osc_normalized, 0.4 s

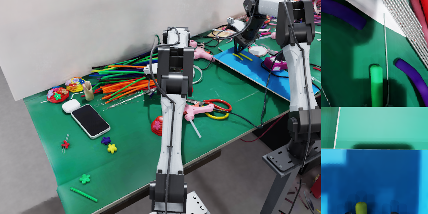R 506 -402 40, 32 6 -94, 20 -98 0, 23. L 442 -18 15, 14 12 -98, 86 -51 6, 11. Camera -327 428 756, 64 -35 -68, -48 -88 -1

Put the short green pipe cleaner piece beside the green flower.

[-0.005, -0.011, -0.001, 0.000, 0.000, 0.000, 0.53, 0.001, -0.009, 0.000, 0.000, -0.005, 0.001, 0.99]
